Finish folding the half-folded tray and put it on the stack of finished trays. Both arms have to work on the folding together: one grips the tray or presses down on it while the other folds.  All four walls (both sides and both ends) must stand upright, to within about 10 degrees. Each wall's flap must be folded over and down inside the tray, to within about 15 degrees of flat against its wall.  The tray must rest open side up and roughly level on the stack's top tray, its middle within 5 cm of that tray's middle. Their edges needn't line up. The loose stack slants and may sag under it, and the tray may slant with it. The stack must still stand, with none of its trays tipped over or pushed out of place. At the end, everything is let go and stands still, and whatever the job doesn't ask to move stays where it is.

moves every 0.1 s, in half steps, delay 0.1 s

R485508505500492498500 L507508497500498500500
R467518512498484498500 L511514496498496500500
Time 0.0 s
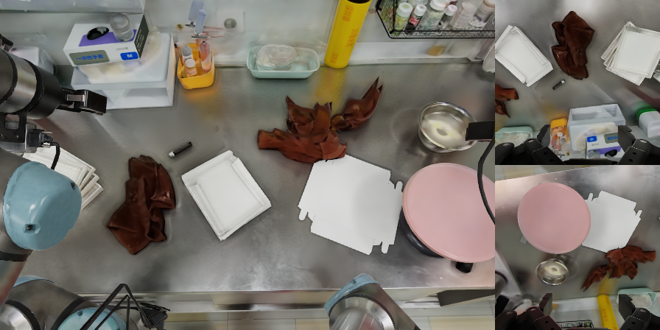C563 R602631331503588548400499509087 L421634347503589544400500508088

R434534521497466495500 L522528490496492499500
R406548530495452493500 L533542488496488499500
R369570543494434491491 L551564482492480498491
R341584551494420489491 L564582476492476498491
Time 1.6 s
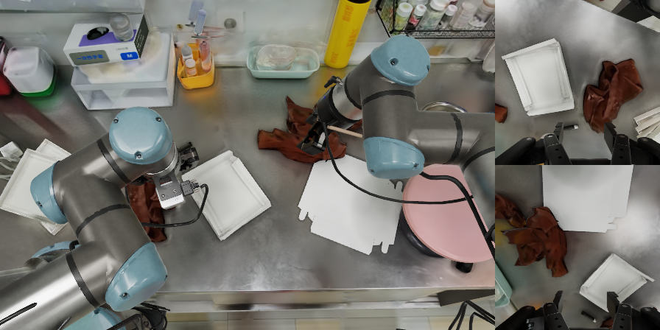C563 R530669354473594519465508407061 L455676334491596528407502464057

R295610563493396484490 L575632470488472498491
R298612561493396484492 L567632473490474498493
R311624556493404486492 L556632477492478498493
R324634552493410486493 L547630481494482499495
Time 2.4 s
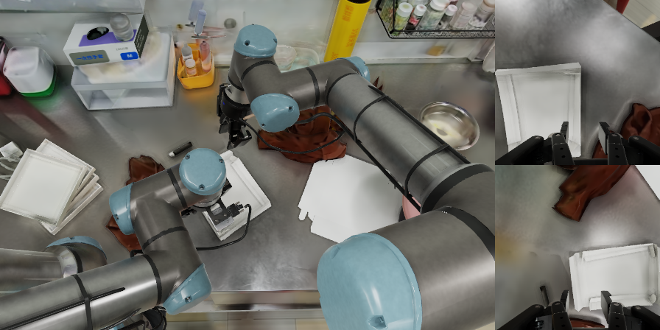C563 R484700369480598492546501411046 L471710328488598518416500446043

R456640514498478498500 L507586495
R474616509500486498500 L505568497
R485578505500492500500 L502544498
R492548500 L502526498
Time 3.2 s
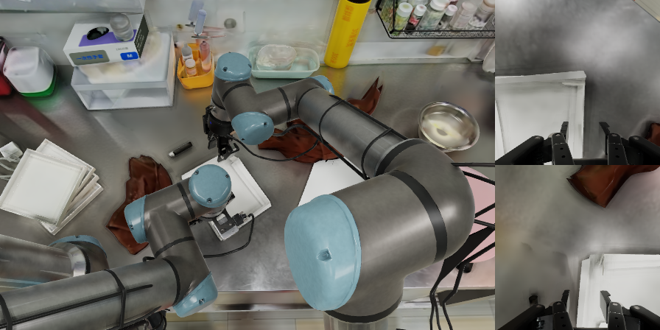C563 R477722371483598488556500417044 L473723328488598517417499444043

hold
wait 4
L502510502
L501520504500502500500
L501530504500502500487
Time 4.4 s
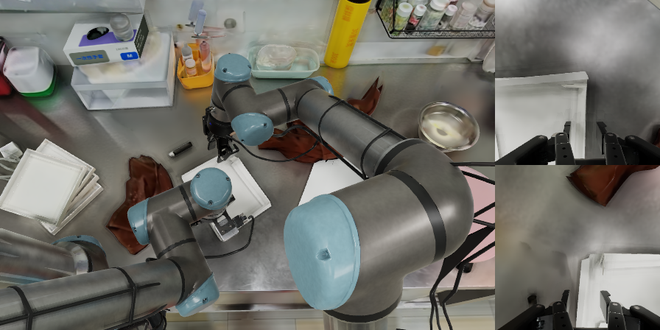C563 R477722371483598488556500417044 L473727328488598517417499445033

L495520497500500500480
L496514497500500500476
L498510498500500500482
L498504500500500500486
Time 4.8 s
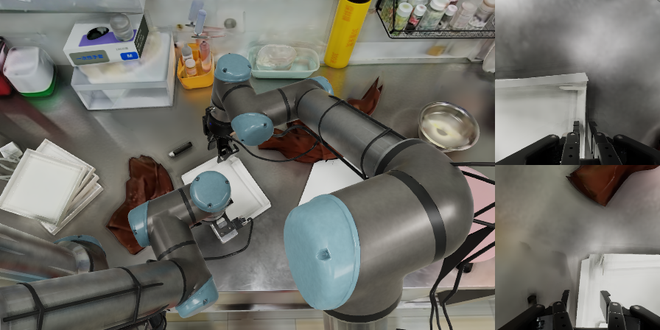C563 R477722371483598488556500417044 L472730328488598517417499445012

L500502500500500500490
L498500500505500495493
L498500500508500489500
L498498498511500486500
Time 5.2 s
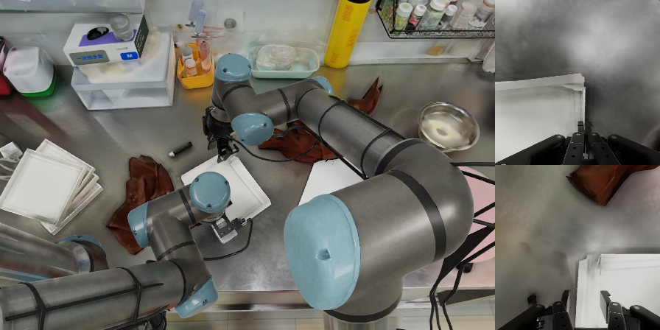C563 R477722371483598488556500417044 L472730328488598517417499445003

L498498498512500482500
L498498498509500486497
L500498500506500489497
L500498500504500493497
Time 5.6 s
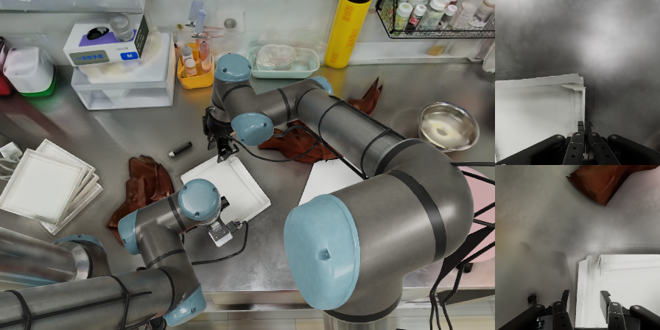C563 R477722371483598488556500417044 L472730327495598521417508445003

hold
hold
hold
hold
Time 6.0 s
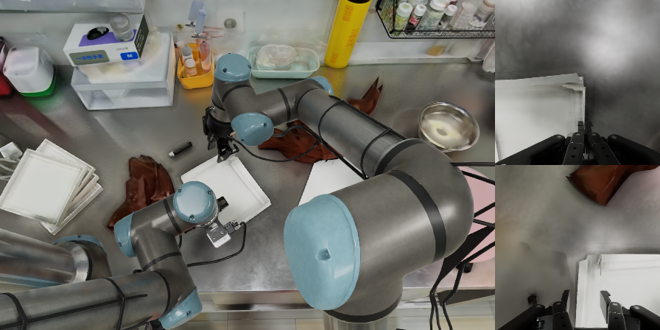C563 R477722371483598488556500417044 L472730327497597523417510445003

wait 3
R499520504
R498538508
R501556506
R502574502
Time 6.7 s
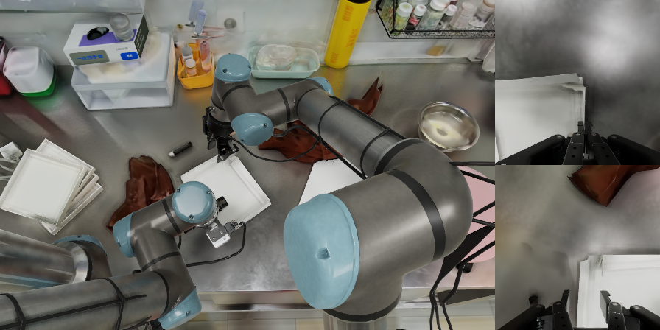C563 R477723371483598489556501417044 L472730327497597523417510445003

R504564499
R505552497
R508530491498498500483
R511514486498498500483
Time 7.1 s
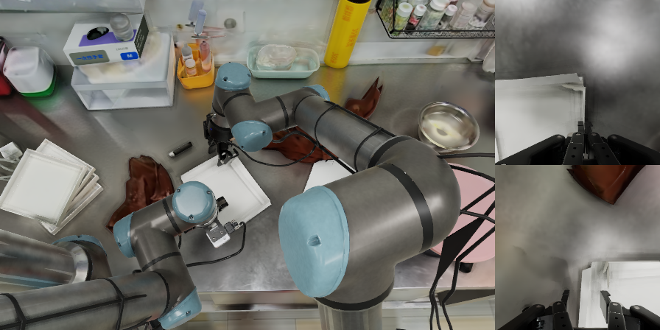C563 R477730372483598489556501417044 L472730327497597523417510445003

R512504482498498500469
R514500480498500500469
R511496484500500500466
R511500486500500500472
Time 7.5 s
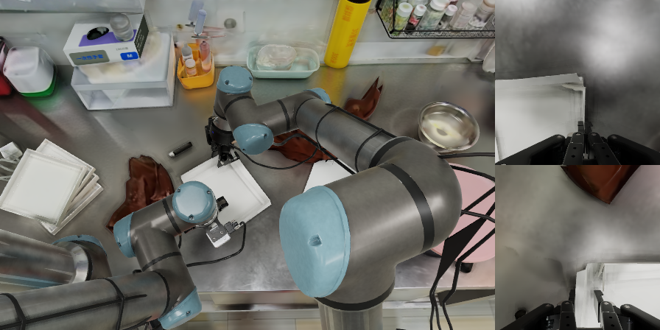C563 R478731370483598488557500418023 L472730327497597523417510445003

R509494484498500498481
R511484486500500500486
R514478482500500500491
R517478477500500500491
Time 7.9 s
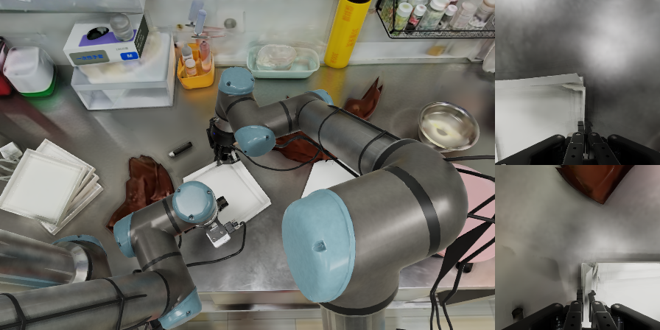C563 R479730369483598488557500418009 L472730328497597523417510445003

R520482473498500500491
R520488471
R522492470498500500514
R523496468500500500507
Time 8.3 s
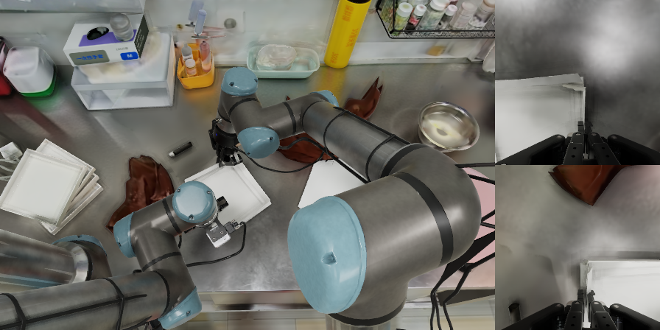C563 R481727366483598488557500418007 L472730328497597523417510445003

R529502459500500500511
R534506452500500500511
R534506452500500500505
R534504454
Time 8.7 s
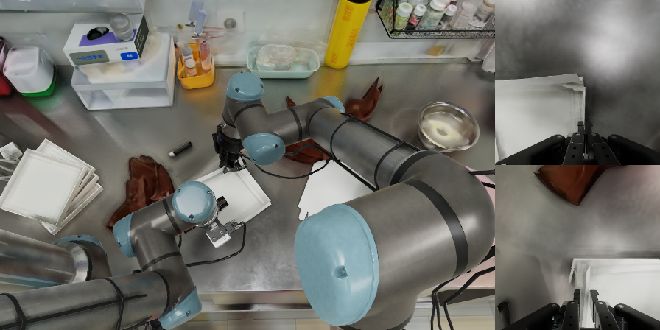C563 R484727362483598488557500418016 L472730328497597523417510445003

R526494464
R517484475
R498480502498500498508
R480480529498500498508
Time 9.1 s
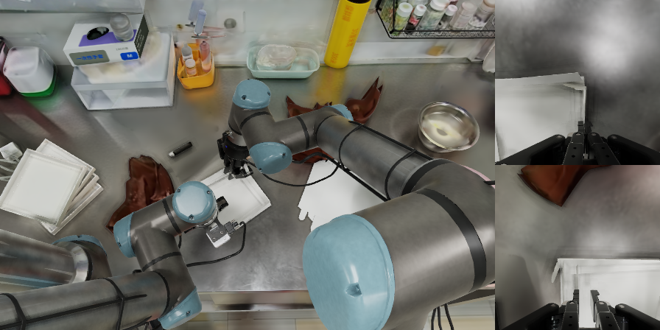C563 R487726357483598489557500417018 L472730328497597523417510445003

R465490550498500500516
R454502564500500500516
R463520552500498500511
R472534535500498500508
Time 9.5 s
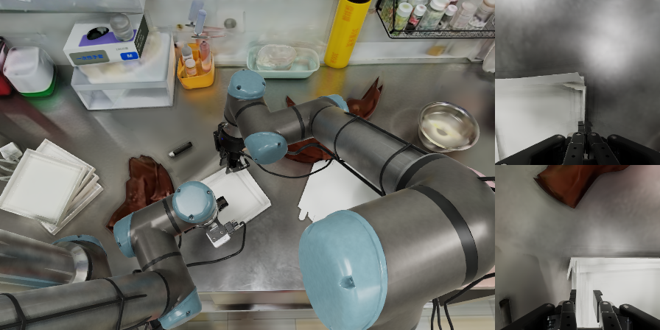C563 R484724362483598489556500417028 L472730328497597523417510445003

R484538517498500500495
R493538505498500500492
R498534498498500500480
R501530494498500500480
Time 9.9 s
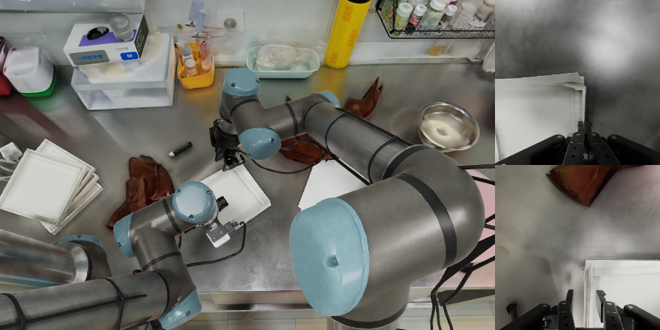C563 R481727366483598489557500418031 L472730328497597523417510445003

R501522494500500500471
R501518494498500500474
R501512494500500500482
R501510494498500500486
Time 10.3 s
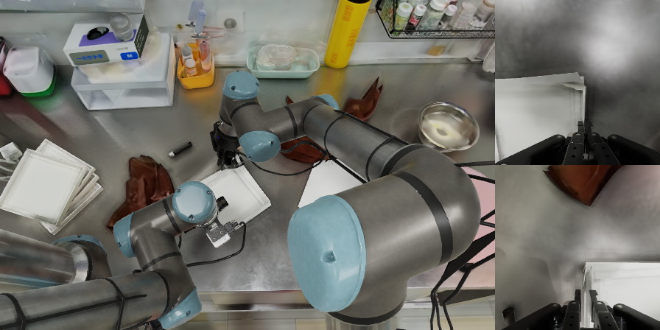C563 R481729366483598489557500418009 L472730328497597523417510445003

R500500500500500500500
R500500500500500500504
hold
hold
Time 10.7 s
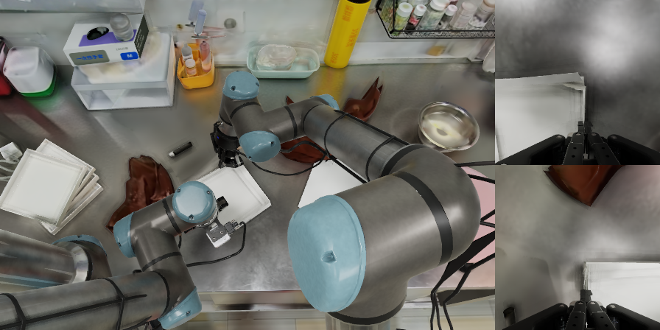C563 R481729366483598489557501418000 L472730328497597523417510445003

hold
hold
hold
hold
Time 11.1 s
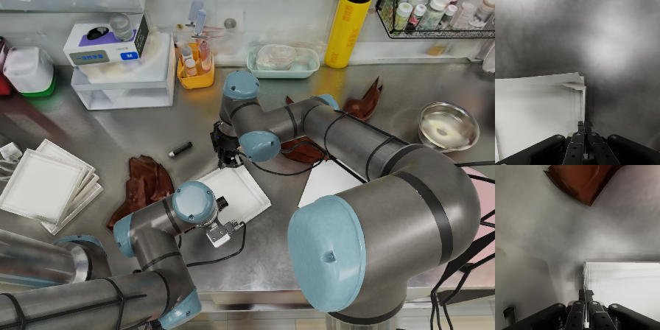C563 R481729366483598489557501418004 L472730328497597523417510445003

hold
R500502498498500500514
R499506496498500500505 L500498500
R501508494498500500505
R501510494498500500505
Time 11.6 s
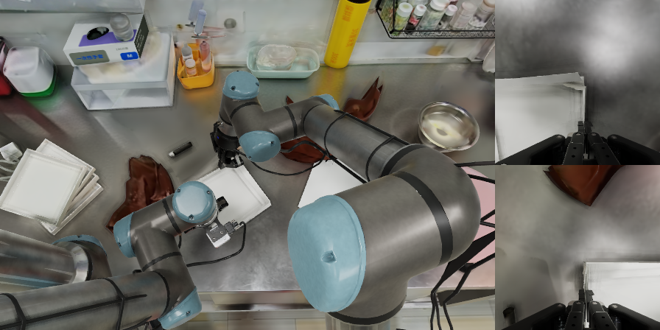C563 R481729366483598489557500418009 L472730327497597523417510445003

R501508494498500500486
R501508494498500500488
R501506496498500500491
R501504496500500500491
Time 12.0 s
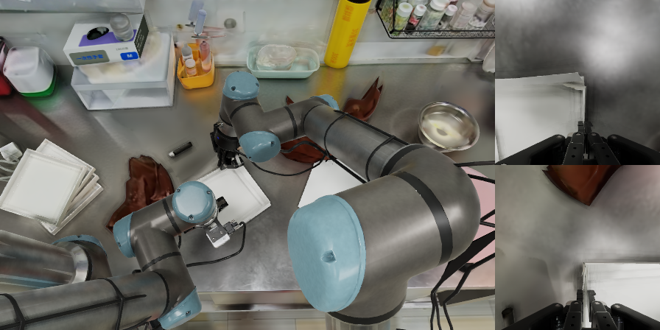C563 R481729365483598489557500418006 L472730327497597522417510445003

R501504496
R501504496
R500504498
R500504498
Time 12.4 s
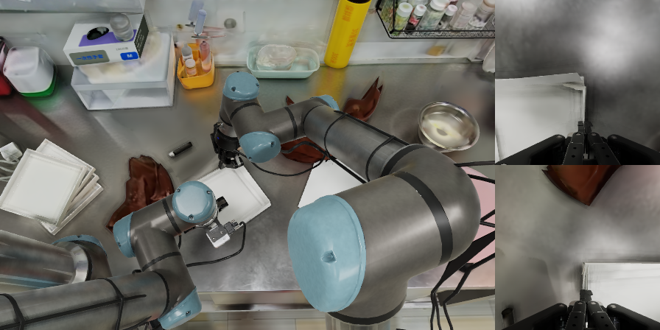C563 R481730365483598489557500418001 L472730327497597522417510445003

R500504498
R500504498
R501504496
R501504496
R500496498
R498490500
R498488500498500500517
R498486500498500500517
R498494502500500500521
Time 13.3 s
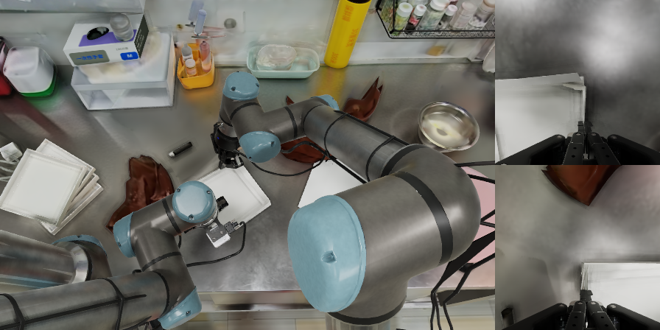C563 R482729365483598488556500417001 L472730327497597523417510445003

R498504502500500500521
R498512502500500500506
R498516502
R500516498500498500491
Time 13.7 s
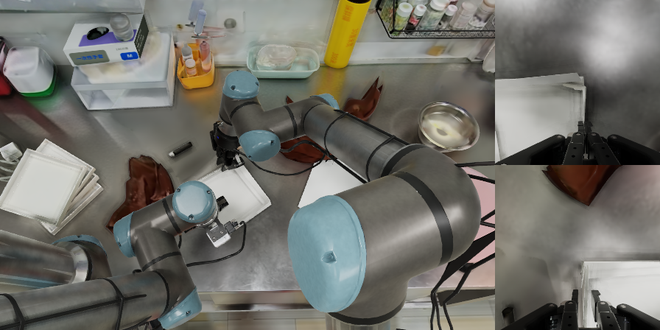C563 R481729365483598488556500417021 L472730328497597523417511445003

R500512498500498500490
R501508496500498500481
R500504498500500500482
R500502498500500500486
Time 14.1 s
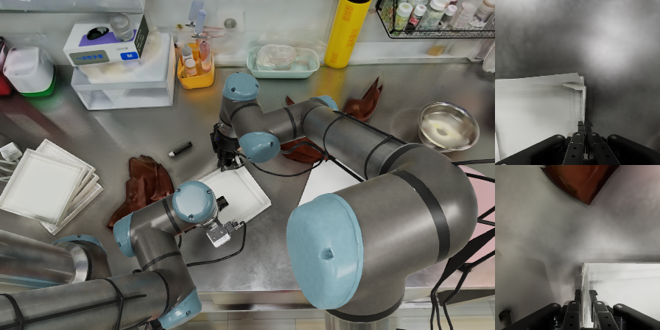C563 R481731365483598488557500418013 L472730328497597523417511445003

R500500500500500500488
hold
hold
hold
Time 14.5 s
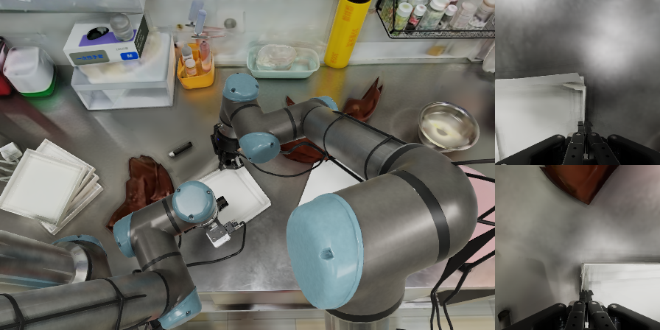C563 R482731365483598488557500418003 L472730327497597523417510445003

hold
R500500500500500500514
hold
R500498500
hold
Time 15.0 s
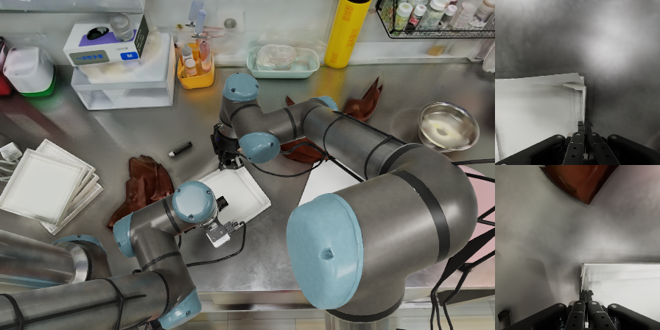C563 R482731365483598488557500418007 L472730327497597523417510445003

R500490500
R500484500
R500458498
R502432498
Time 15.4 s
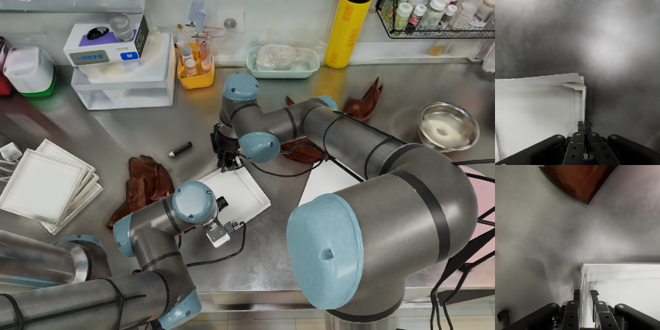C563 R482730365483598488557499418016 L472730327497597523417510445003

R526418462502500500496
R552412427
R580430386500500500493
R603452354
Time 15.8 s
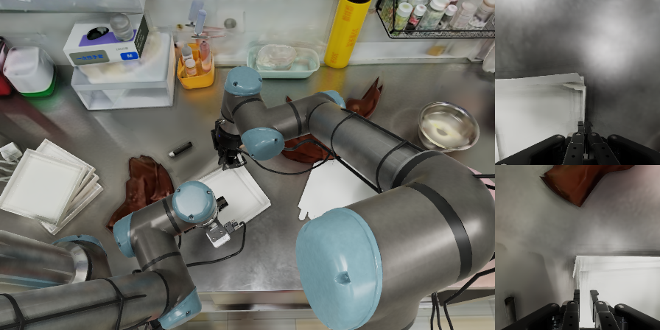C563 R484722361483598488557500418015 L472730327497597523417510445003

R615470334500500500494
R621482325500500500495
R618498330502500500495
R613510337
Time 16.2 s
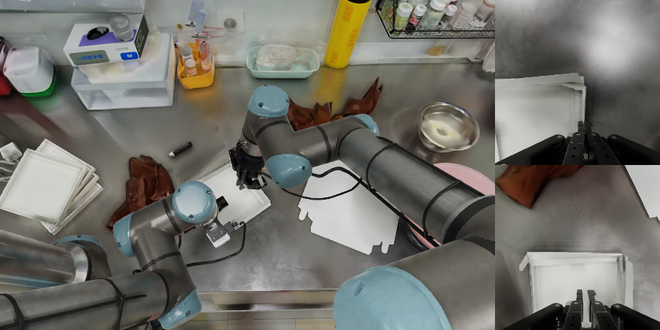C563 R497717342483598488557499418009 L472730327497597523417510445003

R584528378
R558540416
R534536452
R519526475
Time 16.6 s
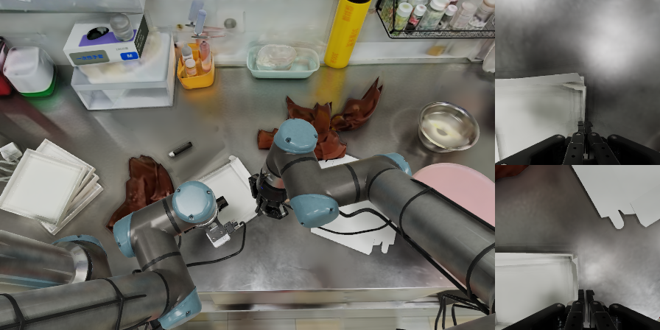C563 R508719327483598488557500418006 L472730327497597523417510445003

R511514488
R505506495
R503502496
R502500498
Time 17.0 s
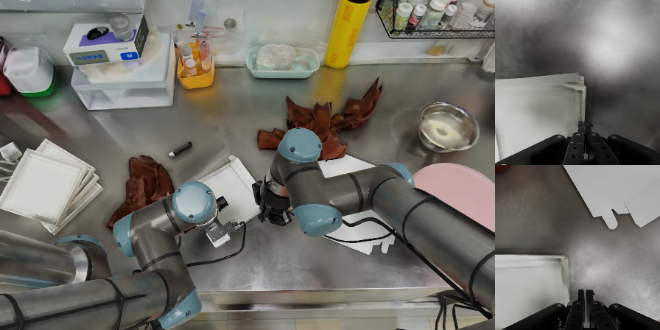C563 R509722324483598488557500418006 L472730328497597523417510445003

hold
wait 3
R498514502
R497526504
R491530513
